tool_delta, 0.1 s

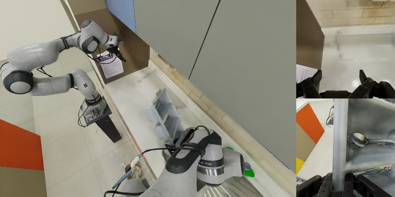R 117 722 174, -60 71 37, 66 18 73, 22. L -204 616 826, 43 86 27, 51 2 -86, 89. Camera 1009, 0 82 57, 100 0 0

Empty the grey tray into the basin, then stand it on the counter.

R479483477498521501478
